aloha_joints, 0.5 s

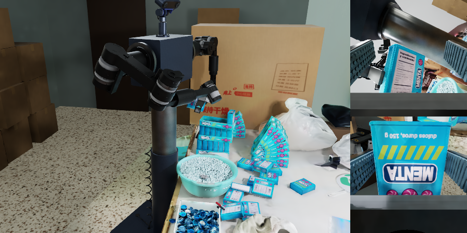R joints -30 97 -73 110 49 41, 130 252 354, -48 69 -54, 7 -58 -81, 79. L joints 89 -2 -93 4 -101 65, 58 295 367, -8 -98 20, -42 -15 -89, 84. Torso joints 367. Base. Camera 889 -1253 884, -49 80 -34, 85 52 0
[1.546, -0.037, -1.618, 0.075, -1.768, 1.126, 1.00, -0.531, 1.695, -1.275, 1.920, 0.856, 0.712, 0.94, 0.367, 0.000, 0.000, 0.000]

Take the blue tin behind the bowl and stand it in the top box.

[1.777, 0.381, -1.365, -0.207, -1.928, 1.495, 1.00, -0.530, 1.695, -1.275, 1.921, 0.856, 0.712, 0.46, 0.367, 0.000, 0.000, -0.001]
